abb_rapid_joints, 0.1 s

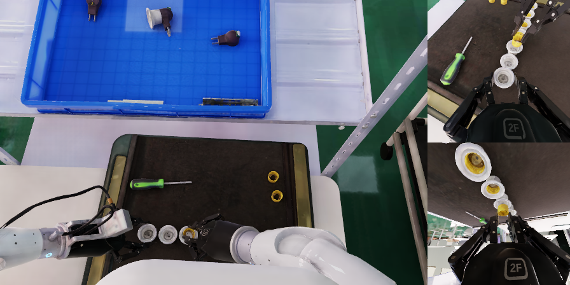R joints 69 -66 -69 80 -119 -46 -108, 414 47 94, 24 54 -81, -91 41 0, 21. L joints -57 50 42 -46 74 59 4, 412 153 63, 29 -63 -72, -91 -41 0, 48. Camera 222 -29 1033, 43 3 -90, 7 -100 0
T_ROB_R: MoveAbsJ [68.7,-66.0,-69.3,79.9,-118.9,-46.5,-108.2], vmax, fine, tool0;
T_ROB_R: g_MoveTo 21.0;
T_ROB_L: MoveAbsJ [-56.8,50.2,41.6,-45.8,74.3,58.9,4.1], vmax, fine, tool0;
T_ROB_L: g_MoveTo 47.8;

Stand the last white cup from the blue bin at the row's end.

T_ROB_R: MoveAbsJ [68.7,-66.0,-69.3,79.9,-118.9,-46.5,-108.1], vmax, fine, tool0;
T_ROB_R: g_MoveTo 9.6;
T_ROB_L: MoveAbsJ [-56.6,50.4,41.5,-45.7,74.2,58.8,4.2], vmax, fine, tool0;
T_ROB_L: g_MoveTo 32.2;
